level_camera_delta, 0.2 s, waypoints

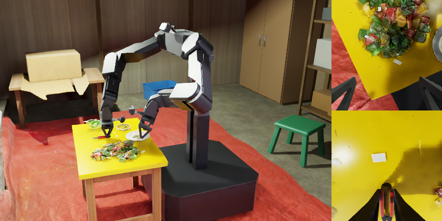R -335 788 1744, -1 100 0, 26 0 -96, 21. L -112 676 1534, -33 94 3, 9 0 100, 99. Base. Camera 807, 0 34 94, 100 0 0

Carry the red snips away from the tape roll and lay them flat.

R499500500500500500524 L500500500500500500501 B500500500
